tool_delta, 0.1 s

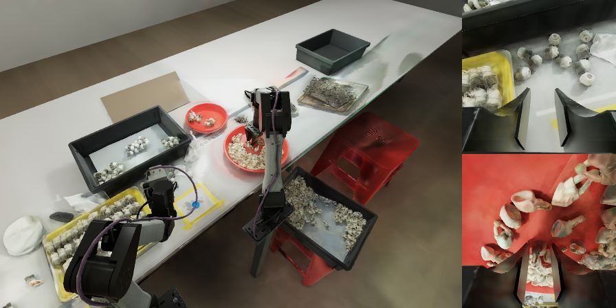R 95 818 785, -1 100 -1, 58 0 -81, 28. L -280 766 475, -46 33 83, 89 10 45, 32. Camera 837, 0 76 65, 100 0 0

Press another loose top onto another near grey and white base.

R500500500500500500499 L537538510497519486499
